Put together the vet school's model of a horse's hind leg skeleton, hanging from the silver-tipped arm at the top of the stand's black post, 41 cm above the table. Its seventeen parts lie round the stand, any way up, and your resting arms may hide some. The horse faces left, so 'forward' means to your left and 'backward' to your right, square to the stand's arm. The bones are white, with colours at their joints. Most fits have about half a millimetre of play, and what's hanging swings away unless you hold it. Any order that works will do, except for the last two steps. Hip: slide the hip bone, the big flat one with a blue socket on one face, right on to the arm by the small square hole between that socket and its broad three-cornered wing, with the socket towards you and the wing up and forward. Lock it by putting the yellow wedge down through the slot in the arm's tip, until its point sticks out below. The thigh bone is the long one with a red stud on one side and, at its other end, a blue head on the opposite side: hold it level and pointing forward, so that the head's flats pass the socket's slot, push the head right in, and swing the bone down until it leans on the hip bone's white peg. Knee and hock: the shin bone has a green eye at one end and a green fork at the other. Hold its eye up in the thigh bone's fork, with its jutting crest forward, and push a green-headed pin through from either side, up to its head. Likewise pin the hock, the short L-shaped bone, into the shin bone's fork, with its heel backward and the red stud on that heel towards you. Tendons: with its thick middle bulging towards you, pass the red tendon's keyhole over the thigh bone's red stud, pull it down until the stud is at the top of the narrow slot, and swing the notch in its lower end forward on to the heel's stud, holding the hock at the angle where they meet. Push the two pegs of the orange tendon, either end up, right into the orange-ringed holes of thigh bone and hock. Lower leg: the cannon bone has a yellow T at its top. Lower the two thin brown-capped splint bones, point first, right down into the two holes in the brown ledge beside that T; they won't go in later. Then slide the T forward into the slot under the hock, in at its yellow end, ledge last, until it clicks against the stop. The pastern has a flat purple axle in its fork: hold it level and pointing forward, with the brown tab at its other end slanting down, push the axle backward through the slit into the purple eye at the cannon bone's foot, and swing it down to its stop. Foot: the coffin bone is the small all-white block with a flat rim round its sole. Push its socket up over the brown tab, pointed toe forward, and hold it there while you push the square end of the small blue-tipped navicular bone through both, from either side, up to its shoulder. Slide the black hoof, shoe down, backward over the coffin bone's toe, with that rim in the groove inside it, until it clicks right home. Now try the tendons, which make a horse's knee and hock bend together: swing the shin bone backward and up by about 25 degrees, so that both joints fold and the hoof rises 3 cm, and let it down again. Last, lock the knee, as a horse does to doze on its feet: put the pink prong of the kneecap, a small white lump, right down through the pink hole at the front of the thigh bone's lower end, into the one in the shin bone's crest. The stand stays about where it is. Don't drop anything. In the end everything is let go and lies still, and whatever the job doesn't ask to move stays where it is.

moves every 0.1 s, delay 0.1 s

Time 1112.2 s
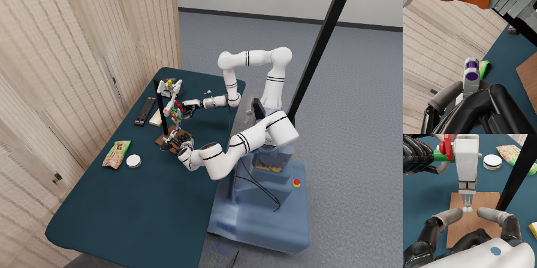C550 R471727471448550431419498559021e528649494 L459725435407511536529582549016e507645350

L488525514491499503490
L487526517490499504490
L492518512493500502490
L493514510494500502490
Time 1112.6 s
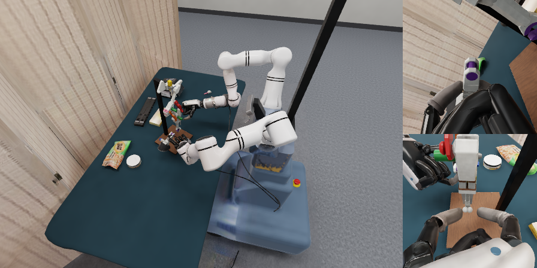C550 R471727471448550431419498559021e528649494 L454734440407512533526588540015e504647359

L494514510494500503490
L495514511494500503490
L495512509495500502490
L496509506496500501490
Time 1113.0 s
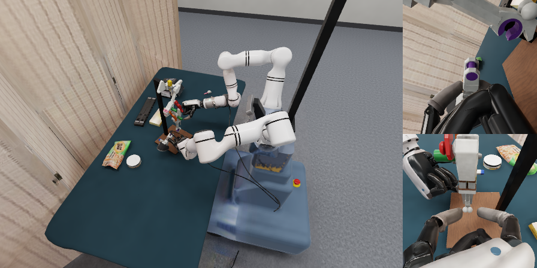C550 R471727471448550431419498559021e528649494 L452739444406512532523592533015e502649367

L500504506
L502501506
L504500506
L505500506
